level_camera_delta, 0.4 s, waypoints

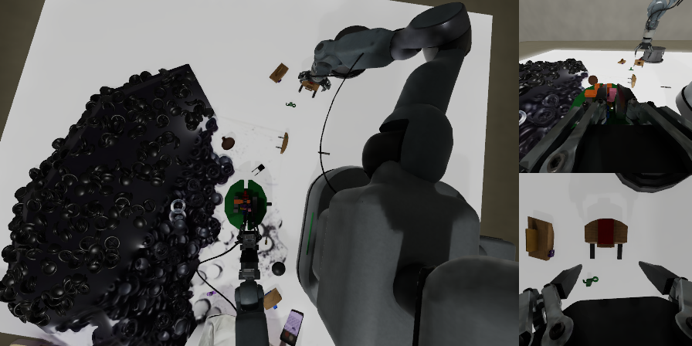R 242 1104 531, 1 100 8, 93 2 -35, 100. L -39 962 -30, -2 25 97, 100 1 2, 19. Camera 1187, 0 99 12, 100 0 0

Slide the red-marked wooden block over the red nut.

R506509528502507498501 L500500500500500500499
